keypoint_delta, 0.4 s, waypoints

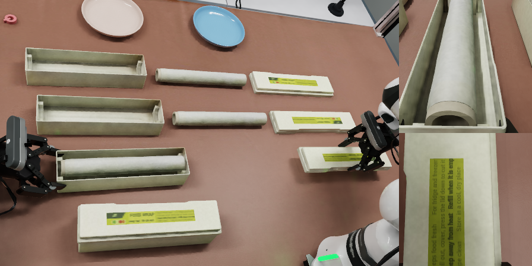R 766 840 561, -29 96 -5, -18 0 98, 79. L -59 861 398, 85 50 19, 21 0 -98, 81. Camera 892, 27 80 53, 95 -32 0

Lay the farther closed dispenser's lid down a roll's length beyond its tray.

R514528507494500539506500460 L500500500491500540509500460
